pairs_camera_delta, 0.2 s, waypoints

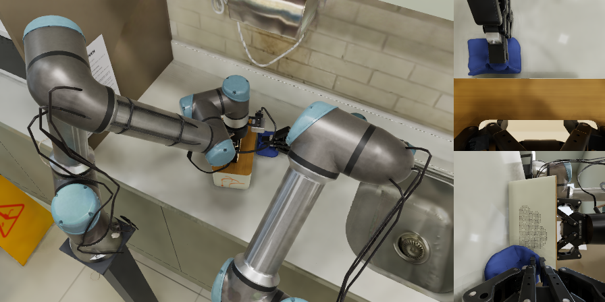R 130 -35 1314, -98 -3 19, -14 -58 -80, 9. L 27 2 1296, 0 56 83, -14 82 -56, 88. Camera 1125, 0 -57 -82

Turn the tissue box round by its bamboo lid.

R: position x=+5 y=+6 z=-7 rotation rx=+0.3 ry=+0.2 rz=-0.1 grip=-9 | L: position x=-41 y=-5 z=+3 rotation rx=+0.0 ry=+4.4 rz=+6.4
